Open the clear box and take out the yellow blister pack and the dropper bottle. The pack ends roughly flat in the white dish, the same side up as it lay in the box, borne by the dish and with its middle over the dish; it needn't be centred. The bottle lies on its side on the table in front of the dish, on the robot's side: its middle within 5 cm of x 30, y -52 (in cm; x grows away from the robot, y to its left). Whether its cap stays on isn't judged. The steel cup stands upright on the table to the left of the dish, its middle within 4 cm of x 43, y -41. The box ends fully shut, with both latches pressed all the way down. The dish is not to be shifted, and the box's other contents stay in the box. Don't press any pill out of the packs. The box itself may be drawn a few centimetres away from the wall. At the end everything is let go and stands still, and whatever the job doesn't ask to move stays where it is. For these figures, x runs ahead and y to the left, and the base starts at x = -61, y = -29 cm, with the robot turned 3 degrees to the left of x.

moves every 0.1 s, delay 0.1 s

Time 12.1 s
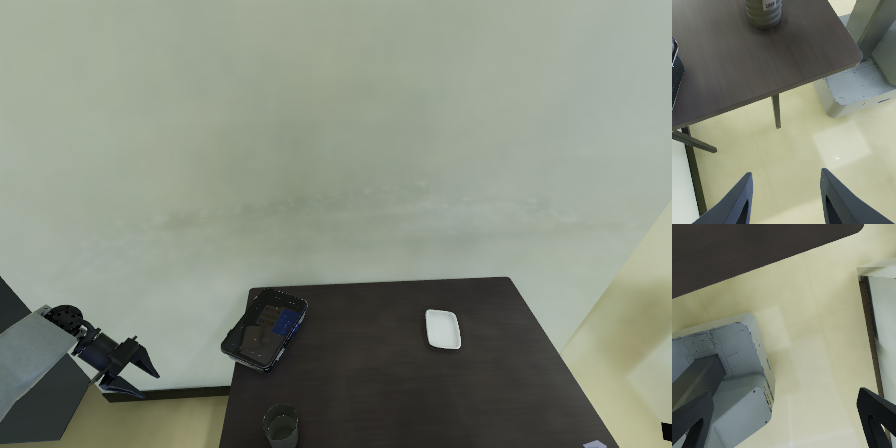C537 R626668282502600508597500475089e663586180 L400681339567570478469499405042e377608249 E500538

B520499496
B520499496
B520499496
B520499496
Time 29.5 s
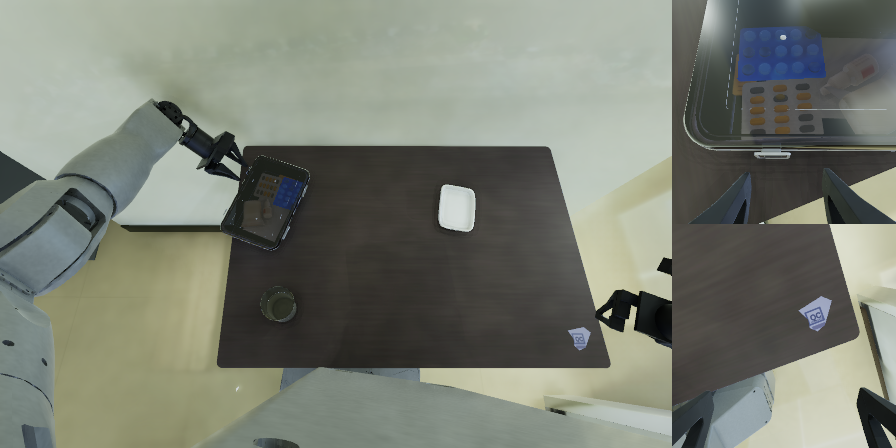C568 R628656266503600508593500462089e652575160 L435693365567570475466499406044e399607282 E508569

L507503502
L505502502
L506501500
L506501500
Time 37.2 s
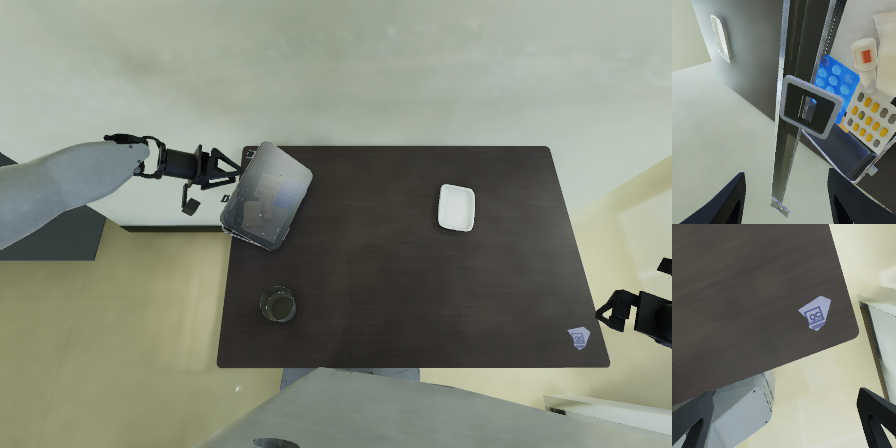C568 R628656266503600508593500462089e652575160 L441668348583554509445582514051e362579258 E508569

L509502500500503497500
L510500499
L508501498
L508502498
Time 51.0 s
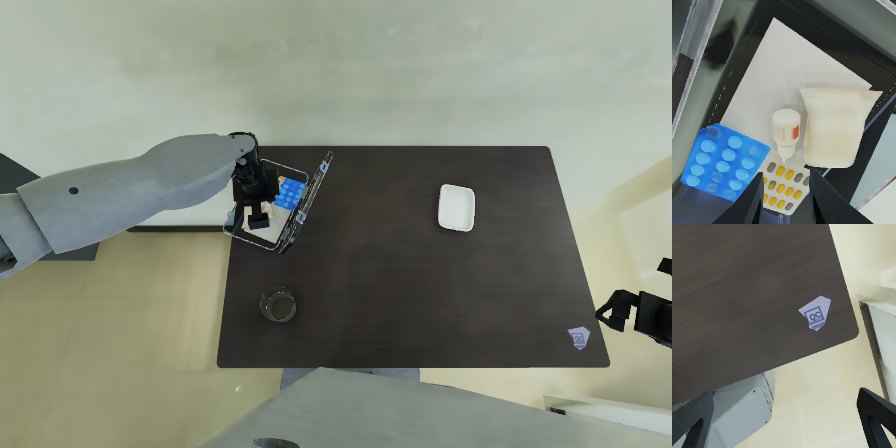C568 R628656266503600508593500462089e652575160 L451690340500600500401500484028e378593272 E508569

L501516500
L500511502
L501508501
L500508500
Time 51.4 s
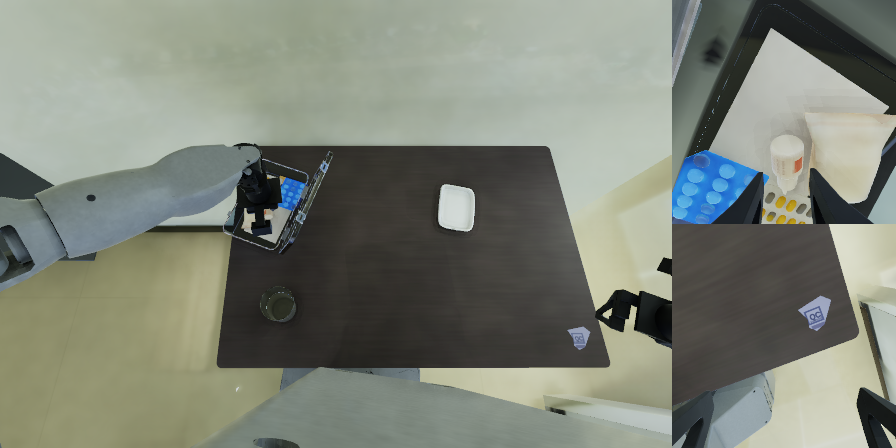C568 R628656266503600508593500462089e652575160 L451696340500600500401500484028e380596272 E508569

L499509499
L500508499
L501505500
L501504501
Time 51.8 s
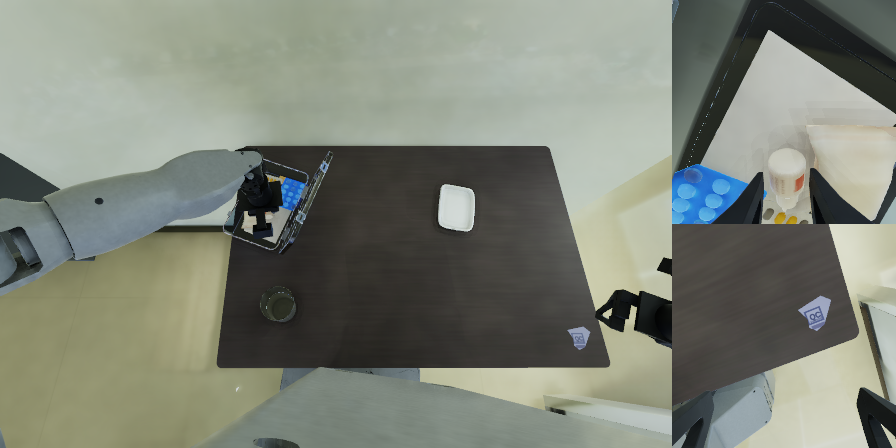C568 R628656266503600508593500462089e652575160 L451700340500600500401500484028e381597272 E508569

L500505501
L499505500
L500503499500500500495
L500500499500500500495
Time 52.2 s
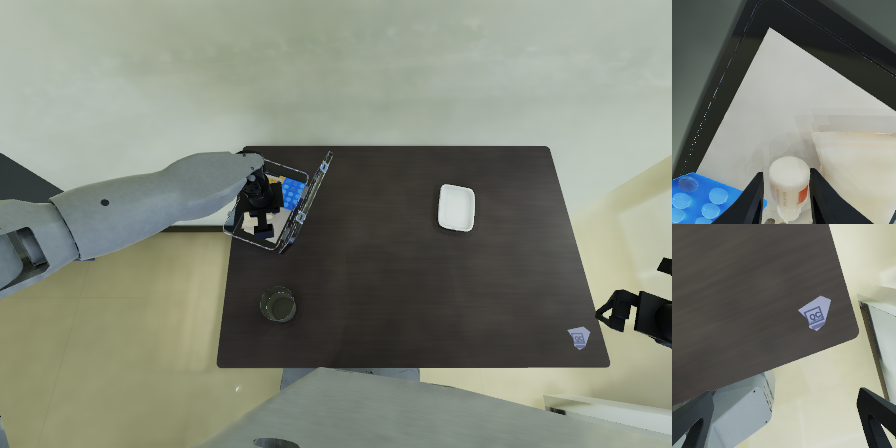C568 R628656266503600508593500462089e652575160 L452702340500600500401500484028e382598272 E508569

L500498500500500500492
L500498501500500500492
L499498501500500500492
L500498501500500500492
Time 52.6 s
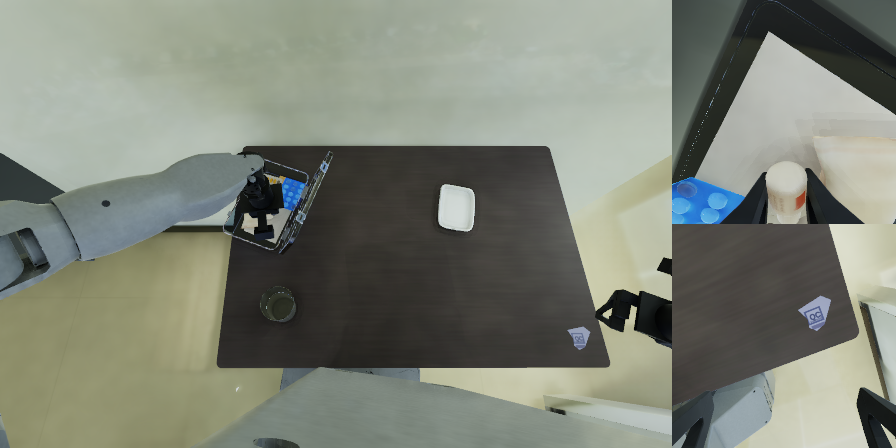C568 R628656266503600508593500462089e652575160 L452703340500600500401500484022e382598272 E508569

L500498501500500500506
L500498501
L500498501
hold
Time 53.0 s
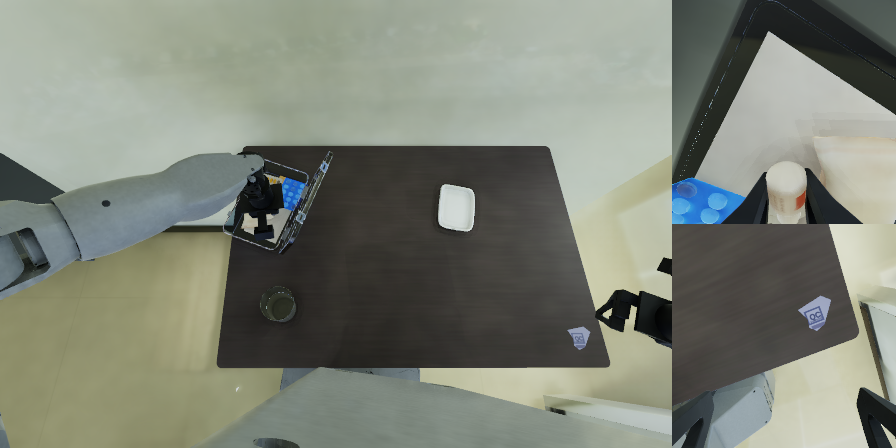C568 R628656266503600508593500462089e652575160 L452703339500600499401500484021e382598272 E508569

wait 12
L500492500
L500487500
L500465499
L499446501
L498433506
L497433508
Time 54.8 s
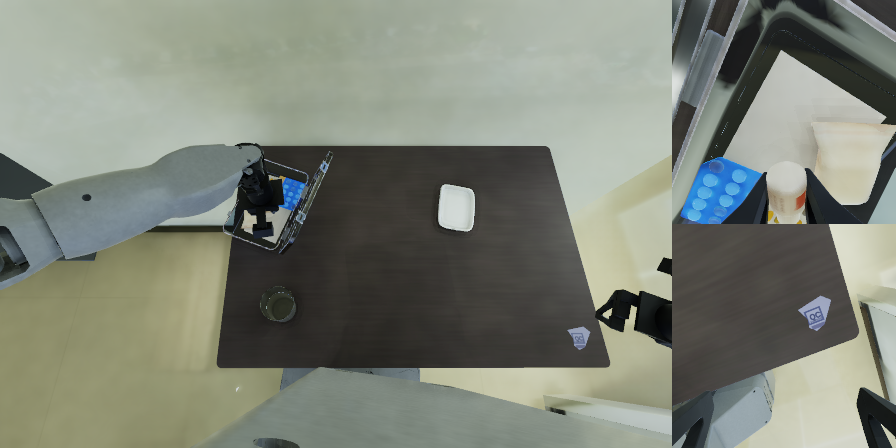C568 R628656266503600508593500462089e652575160 L453690338501600498401500485021e378594272 E508569

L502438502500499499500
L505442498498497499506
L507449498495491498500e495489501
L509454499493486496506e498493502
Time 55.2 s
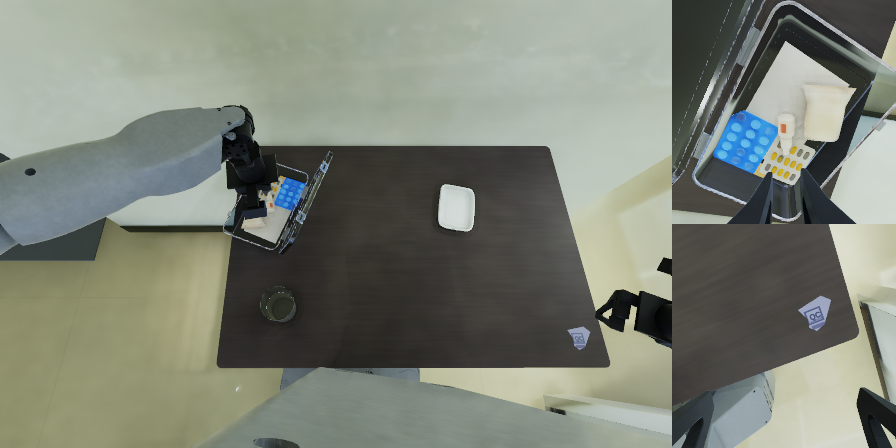C568 R628656266503600508593500462089e652575160 L454668338502600495402501481017e374586272 E508569

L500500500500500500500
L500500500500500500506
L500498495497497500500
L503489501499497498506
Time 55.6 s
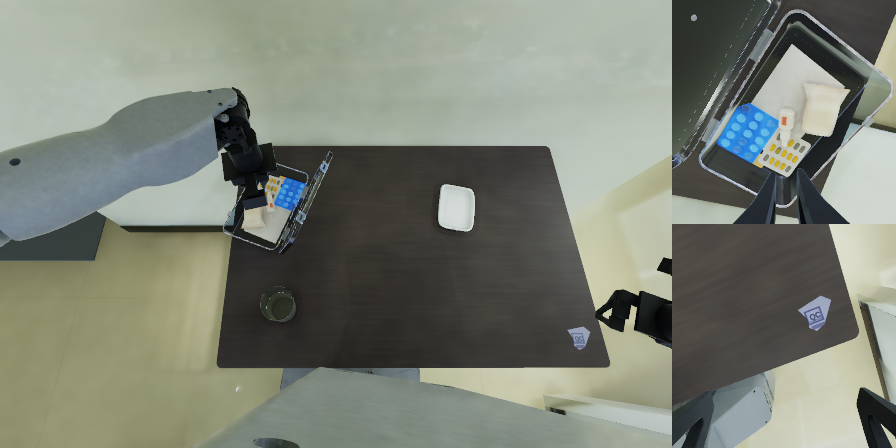C568 R628656266503600508593500462089e652575160 L454663338503600491404501474012e373585272 E508569

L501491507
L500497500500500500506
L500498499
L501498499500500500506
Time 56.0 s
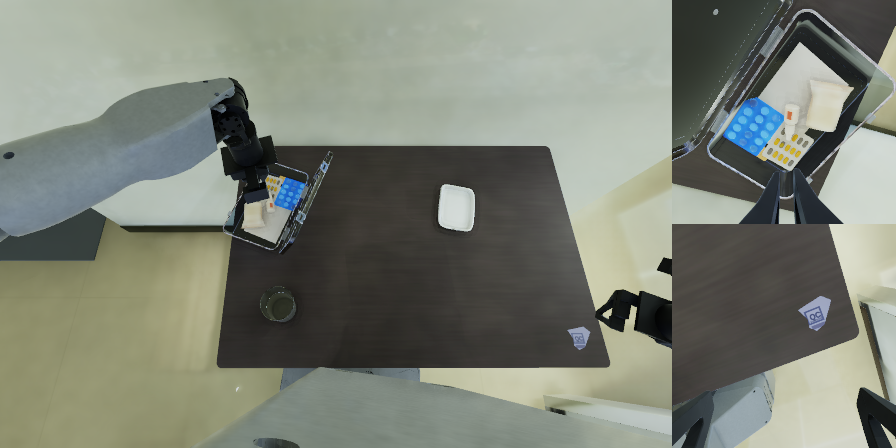C568 R628656266503600508593500462089e652575160 L455660340505600492404502472008e373585273 E508569

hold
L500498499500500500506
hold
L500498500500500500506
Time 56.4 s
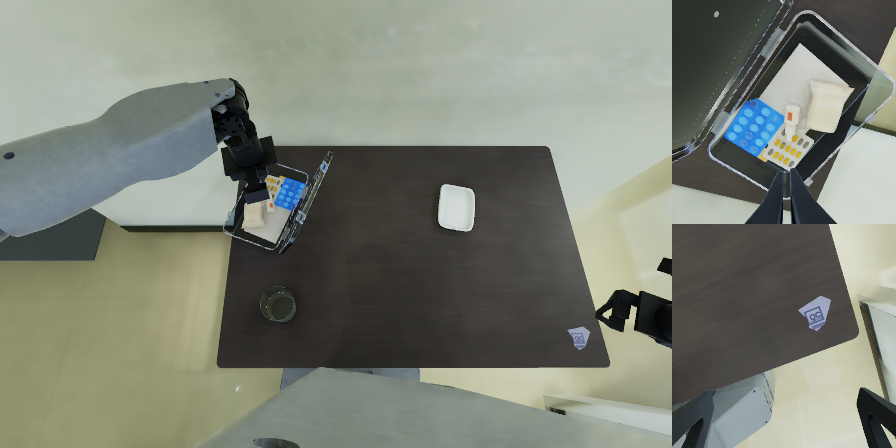C568 R628656266503600508593500462089e652575160 L455660340505600492404502472004e373585273 E508569

hold
L500499500500500500506
hold
L500498500500500500506
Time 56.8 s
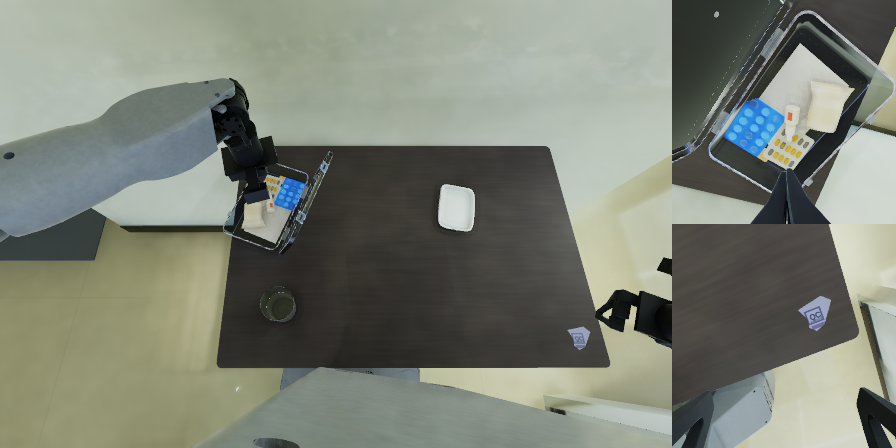C568 R628656266503600508593500462089e652575160 L455660340505600492404502472000e373585273 E508569

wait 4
L498512507502502501519
L495525514505505502519
L493533517506506503514
L497533511503505502513
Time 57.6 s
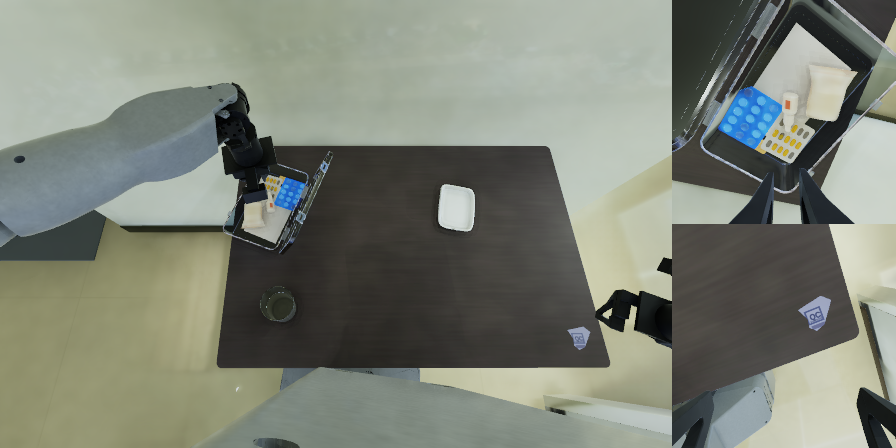C568 R628656266503600508593500462089e652575160 L453665344502600497403502476017e374586273 E508569

L498529509502504501512
L498523508502503501507
L498518506
L499515502
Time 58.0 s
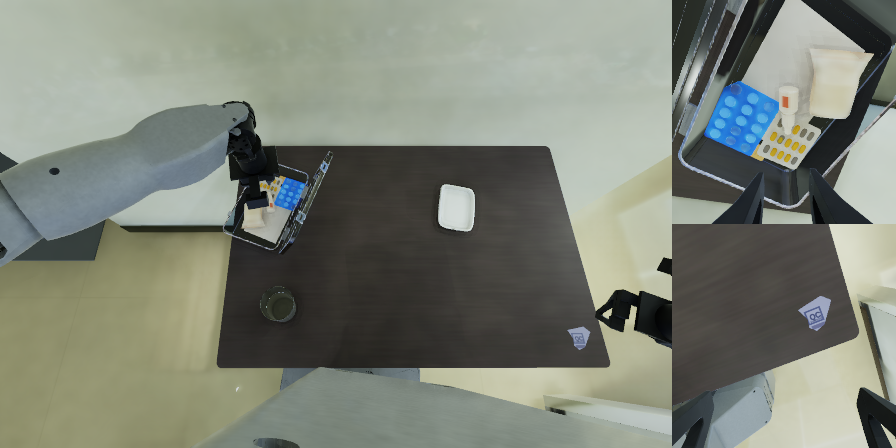C568 R628656266503600508593500462089e652575160 L452676347501600501402501481028e377591274 E508569

L500512501
L500511500
L500510500
L500508500
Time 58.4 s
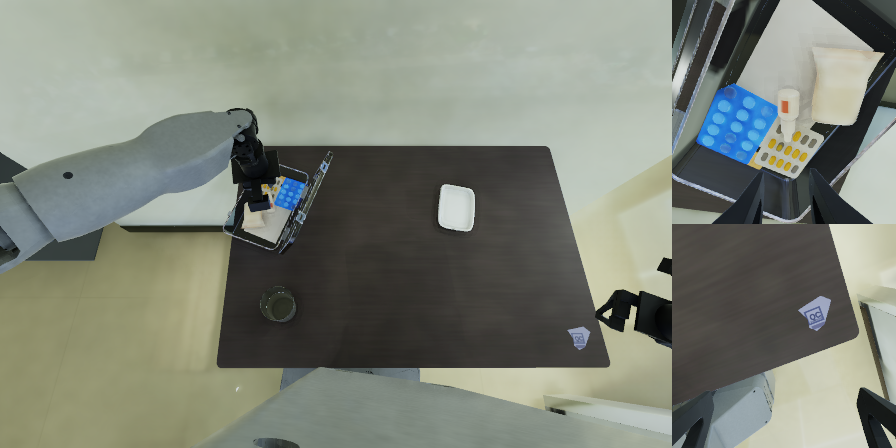C568 R628656266503600508593500462089e652575160 L452681348500600501402501481028e379592274 E508569

L500507499
L499508499
L499508500
L499505500
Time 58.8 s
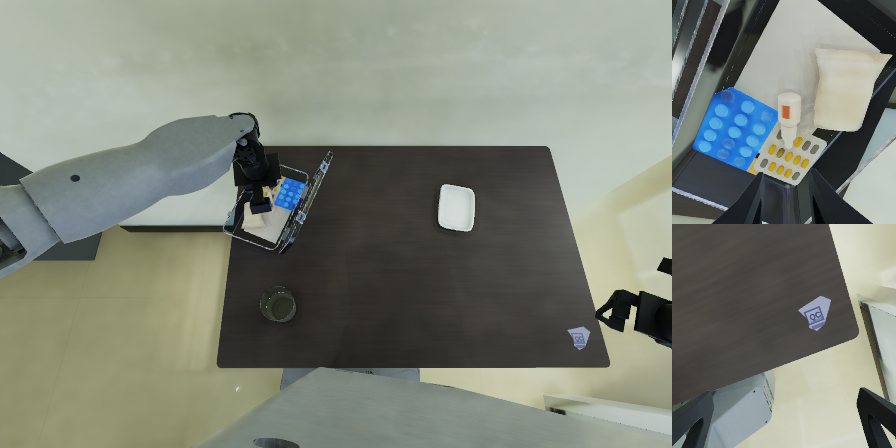C568 R628656266503600508593500462089e652575160 L452684348500600501402501481028e380594274 E508569

hold
hold
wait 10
L501512494500501500500
L502524490499502500500
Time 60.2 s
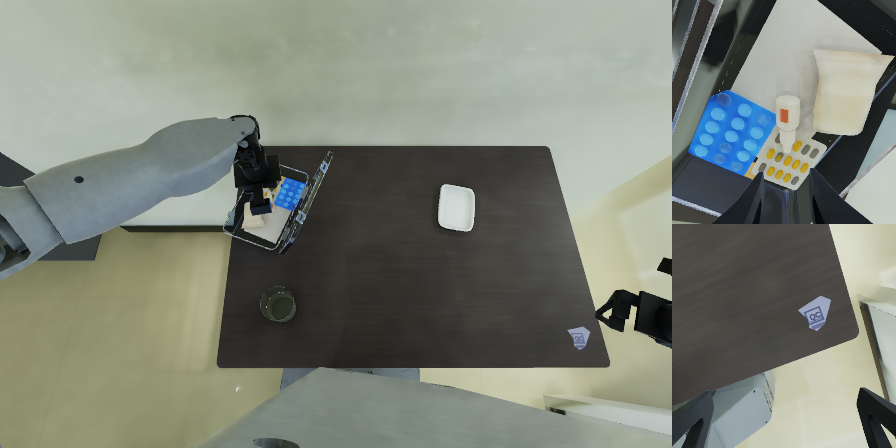C568 R628656266503600508593500462089e652575160 L452685348500600501402501482028e380595274 E508569

L501526487
L501523490
L501517498
L499511501
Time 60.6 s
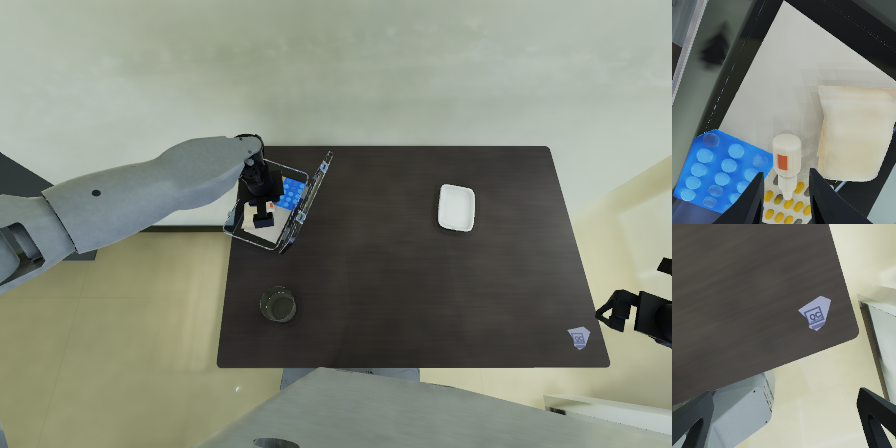C568 R628656266503600508593500462089e652575160 L452695344500600499401500484028e382598273 E508569

L501509501
L500508500
L500509500
L500508499
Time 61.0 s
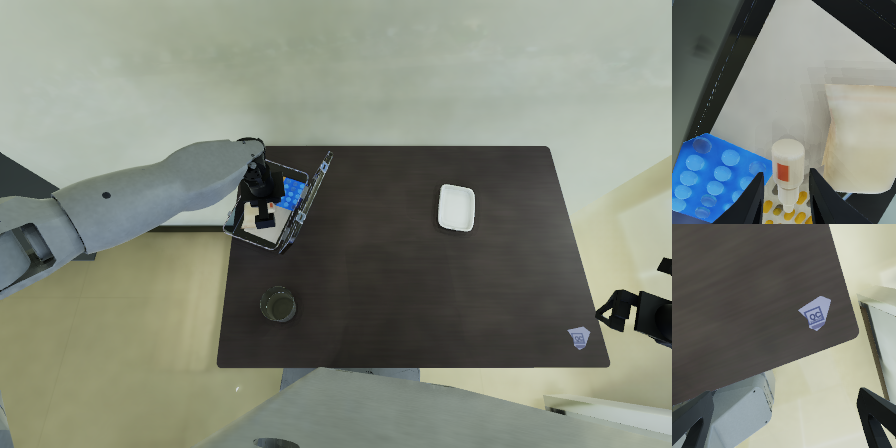C568 R628656266503600508593500462089e652575160 L452699345500600500401500483028e384599273 E508569

L500507499
L500506499
L500506500
L500505500
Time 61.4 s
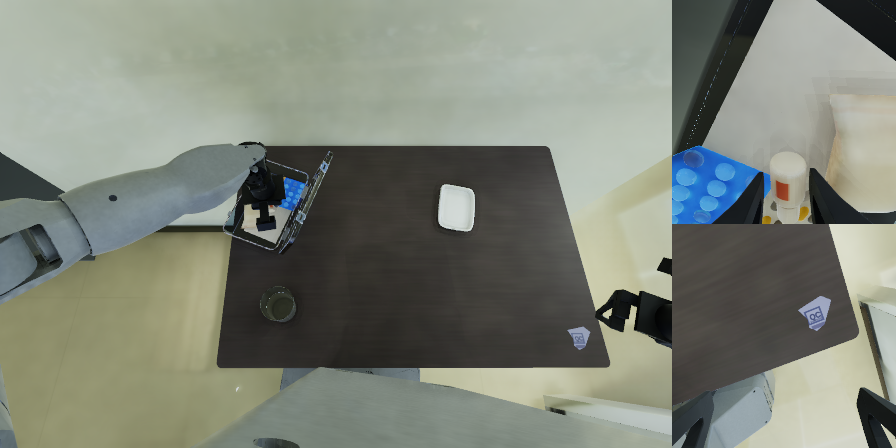C568 R628656266503600508593500462089e652575160 L452702345500600500401500483028e385601273 E508569

L500502499500500500495
L501500499500500500495
L500500499500500501490
L500499499500500501490
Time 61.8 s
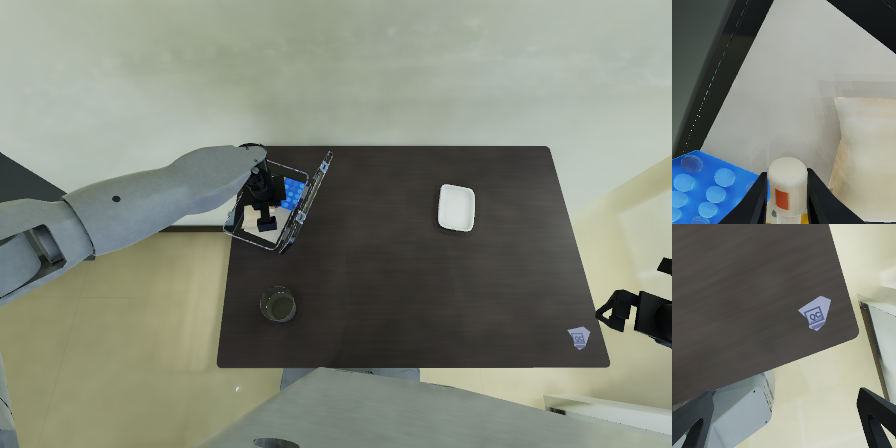C568 R628656266503600508593500462089e652575160 L453703345501600500401501483023e385601273 E508569

L500499499499500500490
L499499499499500500495
L499499500500500500495
L499499500500500500495
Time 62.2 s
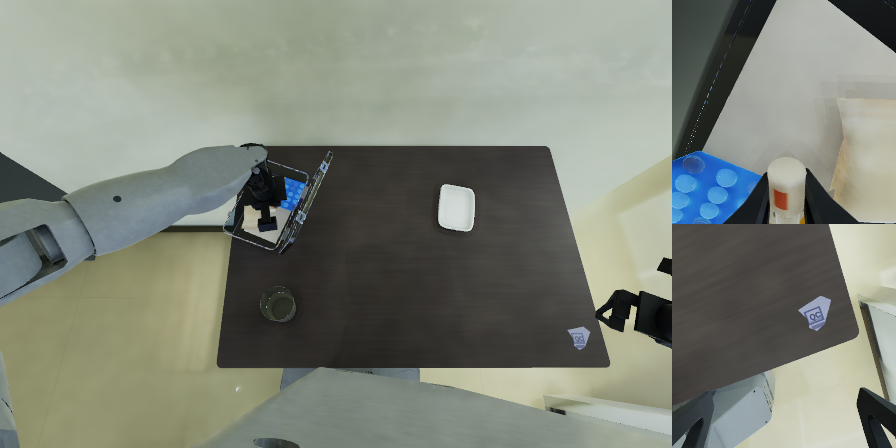C568 R628656266503600508593500462089e652575160 L453703345501600500401501484020e385601273 E508569

L500499499500500500505
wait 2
L500493500
L500487500
L500465500
L500446502
L499433507
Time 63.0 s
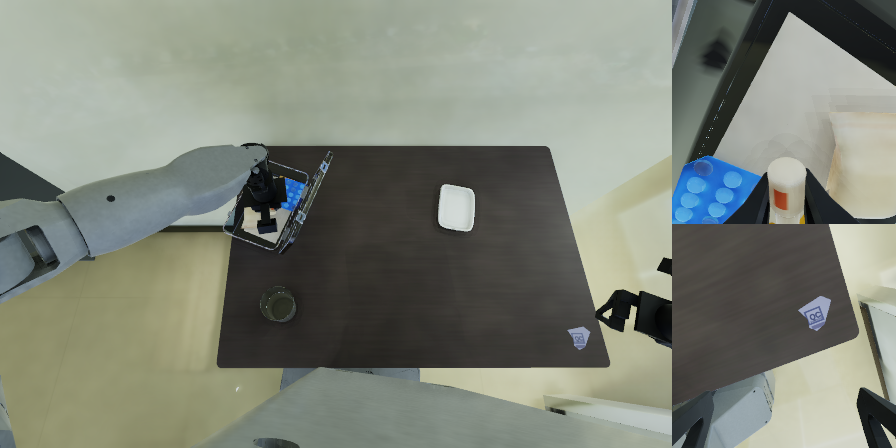C568 R628656266503600508593500462089e652575160 L454698342500600497401500484020e383599273 E508569

L499430510
L503435505501498499500
L506440501499496499500
L509447501496491498500e496489503
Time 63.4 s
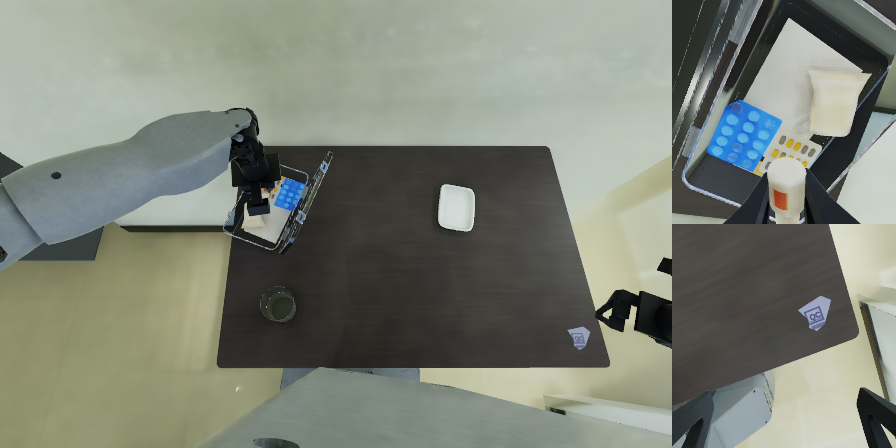C568 R628656266503600508593500462089e652575160 L454674343500600497402500482020e377590273 E508569

L511451501493487496500e500493504
L514457498491484495500
L515462494490484495500
L518462495491485495500
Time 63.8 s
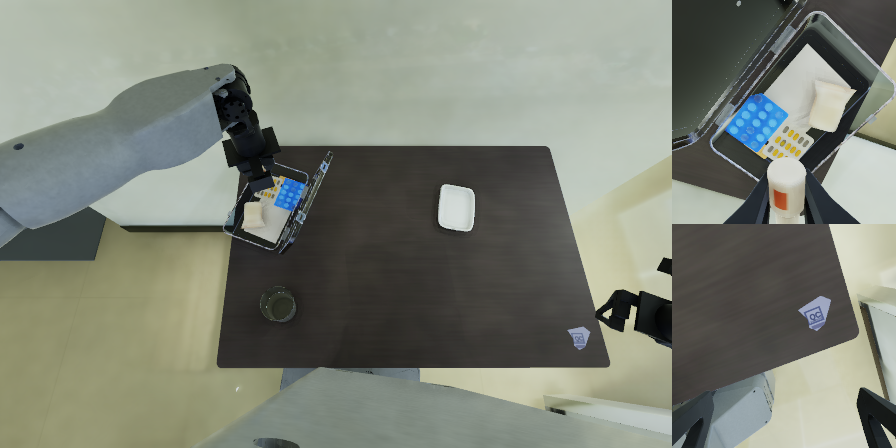C568 R628656266503600508593500462089e652575160 L457657341507599486407501463020e376587275 E508569

L520461497492485496500
L526464496493486496500
L531469492493488496500e506489514
L535479489496494497500e508491515
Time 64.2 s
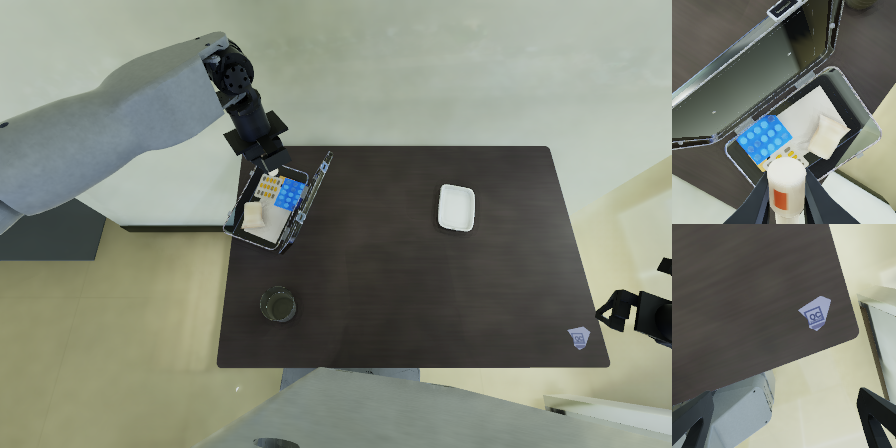C568 R628656266503600508593500462089e652575160 L465645338516596475417499444020e378586278 E508569

L536482490
L539483492
L528489493
L527494492e510495513
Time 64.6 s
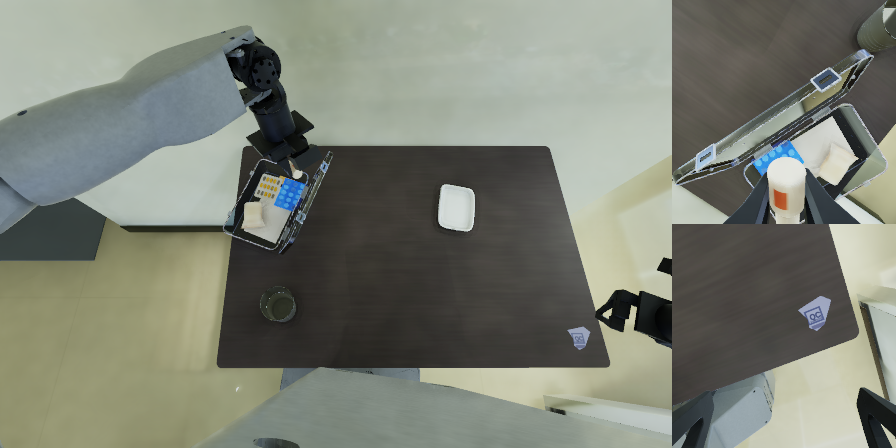C568 R628656266503600508593500462089e652575160 L478640334518595473419499441020e381585283 E508569

L531497490e513495515
L536493491
L530490496
L530495494
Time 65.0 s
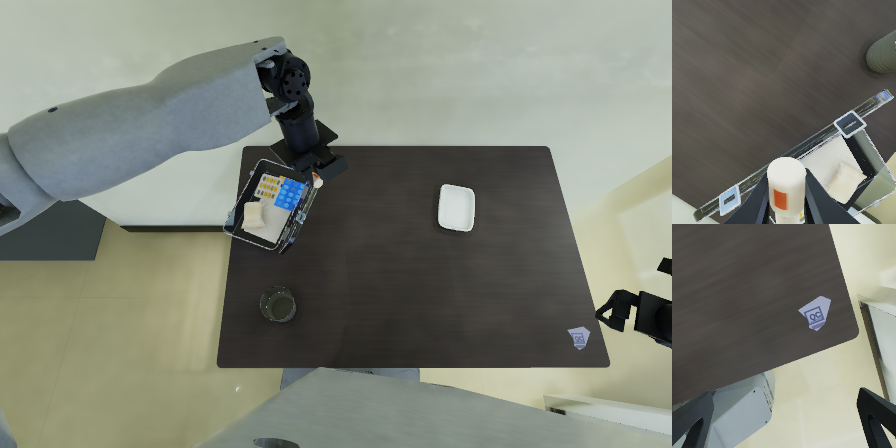C568 R628656266503600508593500462089e652575160 L488641329518595473419498441020e386586288 E508569

L532500492e518499515
L537501490e521499518
L528495495
L530495498502498499500
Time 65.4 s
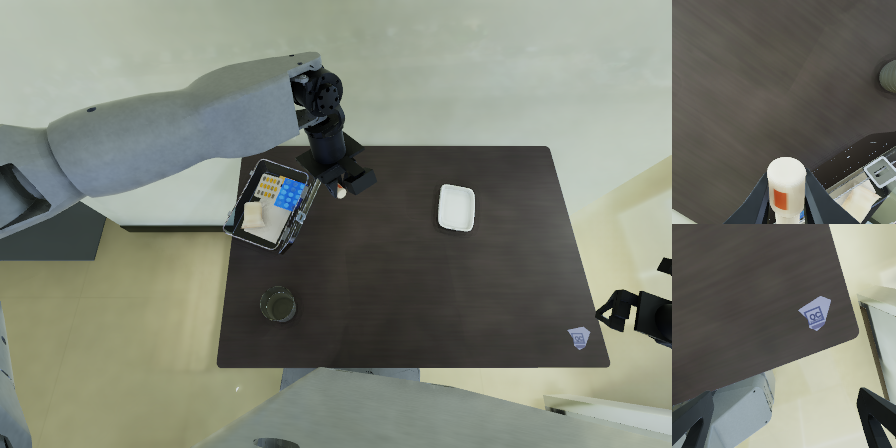C568 R628656266503600508593500462089e652575160 L499643325517595473419498442020e393587292 E508569

L531501497502494500500
L537505494502493500500
L529503493501496499500e518501511
L528506493500496500500e519501511
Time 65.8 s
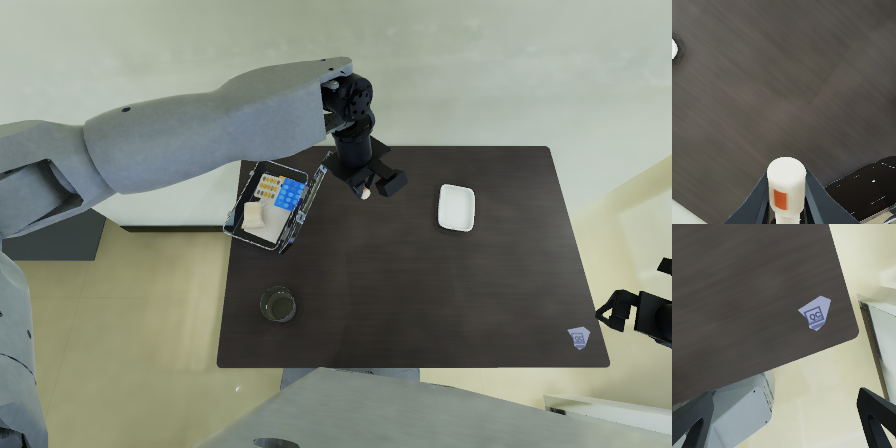C568 R628656266503600508593500462089e652575160 L511644324519595476423499436020e400590296 E508569

L529507497501494501500
L536506502503492500500
L529502498502496499500
L528506494500496500500
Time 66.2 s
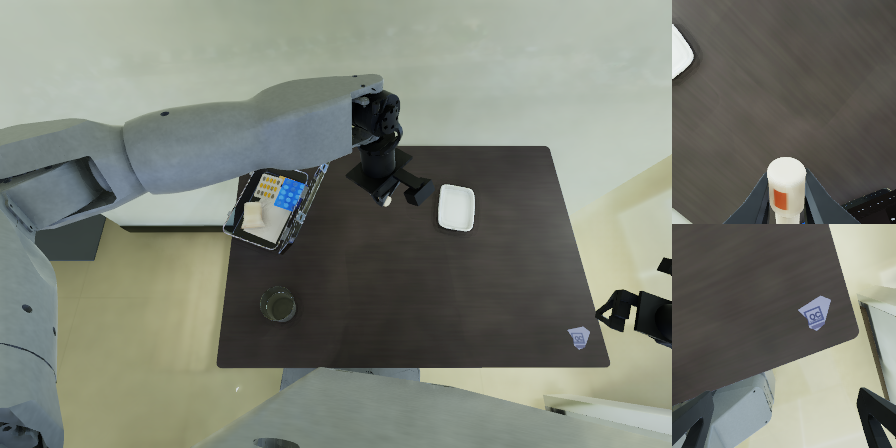C568 R628656266503600508593500462089e652575160 L522648323520596479429499430020e408593300 E508569

L529511496500494501500
L535514498501492501500
L528507494501496499500
L528507493501496499500
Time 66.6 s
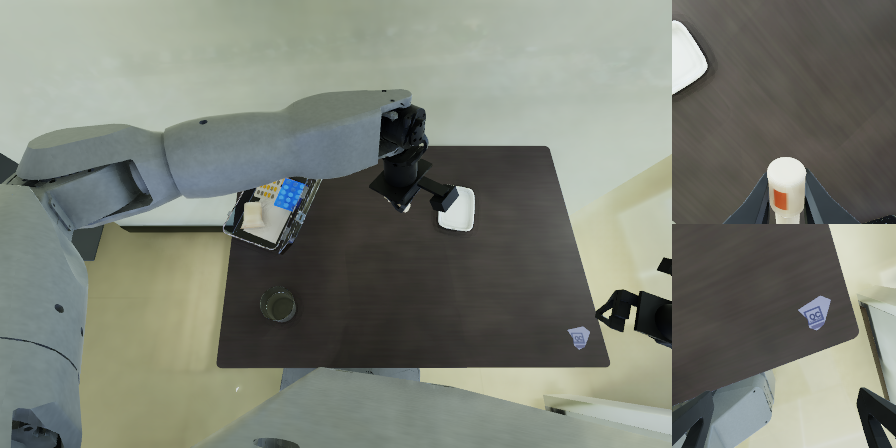C568 R628656266503600508593500462089e652575160 L532653322520596481435499424020e417597301 E508569

L529510496501494500500
L535513498501492501500
L528507494500496500500
L528507493500496499500
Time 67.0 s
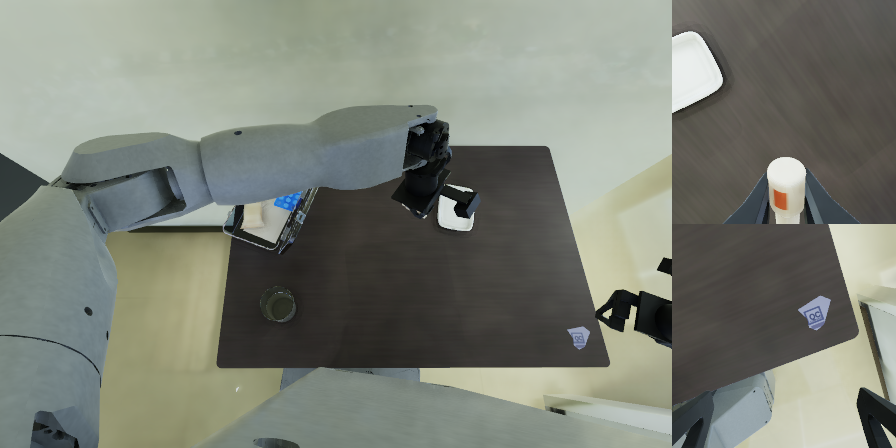C568 R628656266503600508593500462089e652575160 L542658320520597484441499419020e426602302 E508569

L530511497501493500500
L533516499501491501500
L526508495501495500500e525515492
L523512493501498501500e524514491
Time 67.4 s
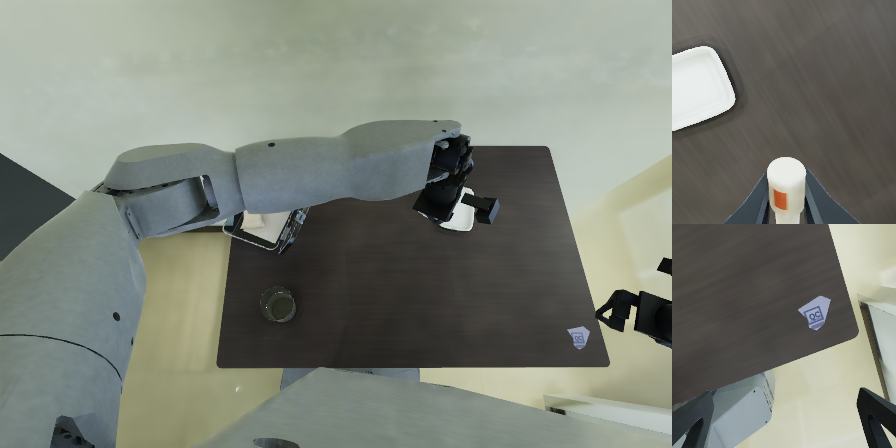C568 R628656266503600508593500462089e652575160 L552664320520597487449500414020e436606301 E508569

L521522495501497503500
L519528499502495504500
L515518497502497502500
L510513496502499502500
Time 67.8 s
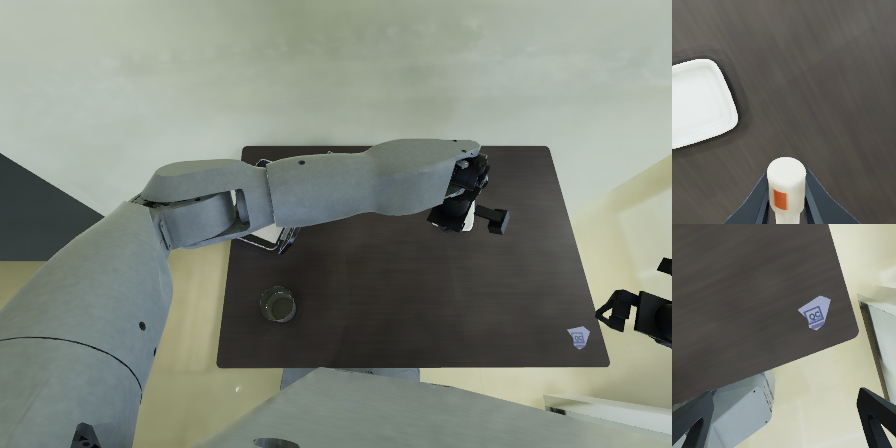C568 R628656266503600508593500462089e652575160 L559673318517598490452499412020e445611298 E508569

L504513500502500503500
L501515504502499503500e510507493
L502511503502499502500e508508492
L502509500501500502500
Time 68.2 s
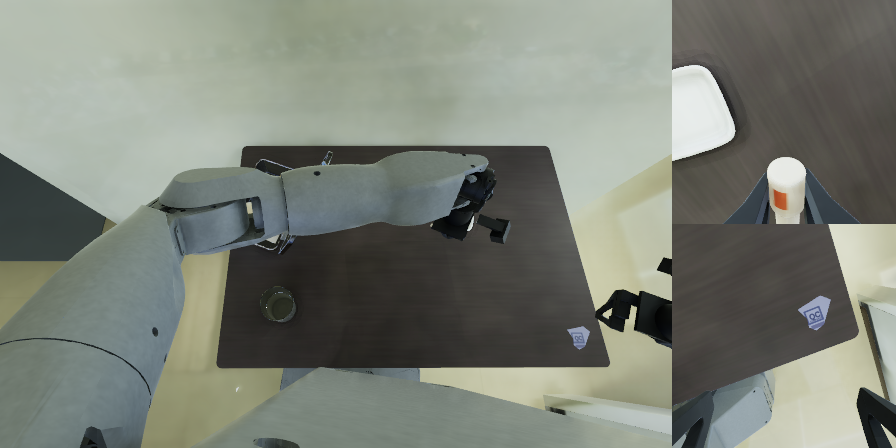C568 R628656266503600508593500462089e652575160 L561679318513599494453501412020e449614296 E508569

L502508497
L503504500501500501500
L502503501
L501504502501500501500e505507492
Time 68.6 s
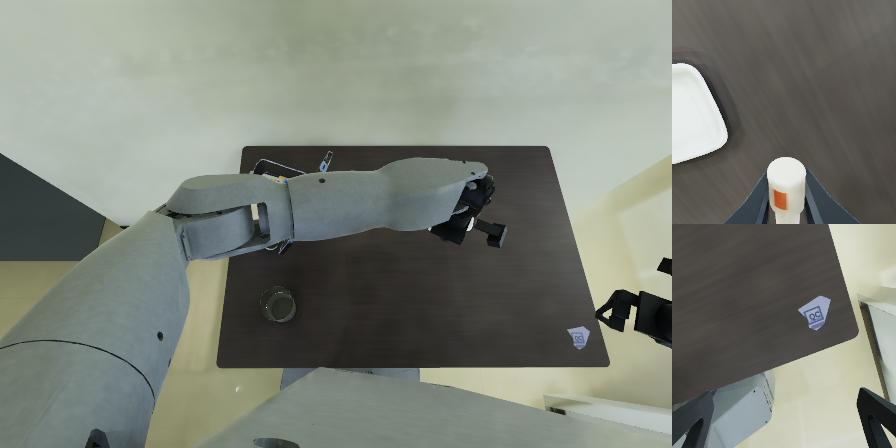C568 R628656266503600508593500462089e652575160 L560683318510599494452499412020e450616295 E508569

L501505501e506508490
L503504497
L503500497
L502497500
